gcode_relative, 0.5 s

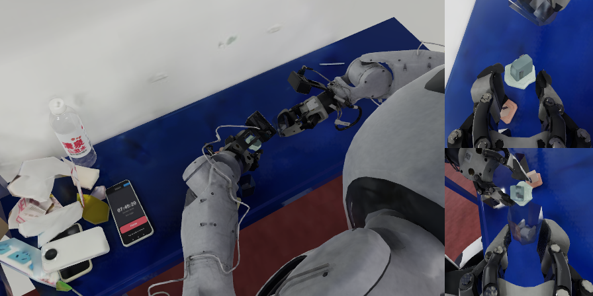R 362 -144 81, 34 82 -45, 77 -52 -38, 39. L 392 -55 60, 26 -81 -52, -93 -7 -35, 41. Camera 39 379 868, 41 -38 -83, -68 -73 0

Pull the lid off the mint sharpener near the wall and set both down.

T1 G91 G1 X15.8 Y-10.3 Z-34.1 A-5.2 B-11.1 C-2.7 S0.0
T2 G91 G1 X2.9 Y-22.7 Z-24.5 A1.5 B12.4 C3.0 S0.0
